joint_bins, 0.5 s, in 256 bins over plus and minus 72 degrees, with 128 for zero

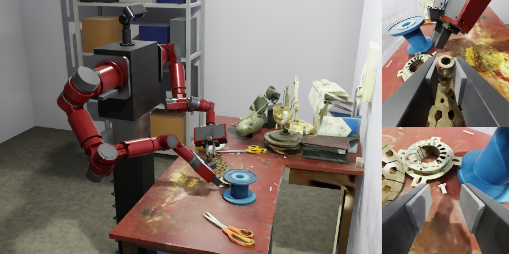R joints 140 -64 13 90 31 -45 -145, 501 -214 45, 55 42 -72, 62 -79 1, 36. L joints -105 -111 143 -81 -18 50 33, 436 -81 99, 26 -81 -53, -96 -19 -19, 17. Camera 948 -1737 860, -32 88 -34, 94 34 0

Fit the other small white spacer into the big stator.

127 125 128 124 125 128 131 67 128 128 128 128 128 128 128 24
